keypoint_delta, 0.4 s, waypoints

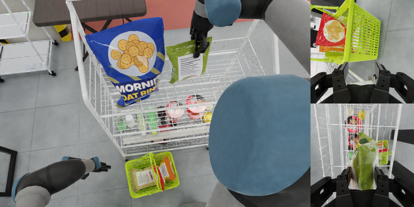R 151 586 498, -5 99 -12, 16 -11 -98, 42. L -329 1452 176, 84 53 -7, -53 81 -23, 50. Camera 1651, 0 91 42, 100 -1 0

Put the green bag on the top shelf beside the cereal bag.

R499502504499500505500500496 L500500500502496501498504499
